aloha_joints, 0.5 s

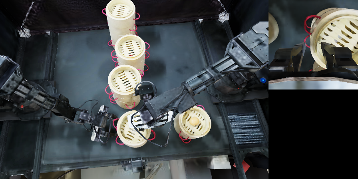R joints 24 19 -9 -1 80 110, -185 -58 143, 2 -1 -100, -8 100 -1, 31. L joints -28 19 52 -16 -41 6, -174 68 27, -26 -82 -50, 95 -30 0, 42. Camera -290 -3 778, 37 -2 -93, -8 -100 -2
[-0.490, 0.328, 0.907, -0.275, -0.720, 0.106, 0.69, 0.420, 0.331, -0.163, -0.018, 1.395, 1.925, 0.51]

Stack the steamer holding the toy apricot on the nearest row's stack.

[-0.490, 0.328, 0.907, -0.275, -0.720, 0.106, 0.00, 0.485, 0.162, -0.070, -0.035, 1.491, 2.009, 0.52]
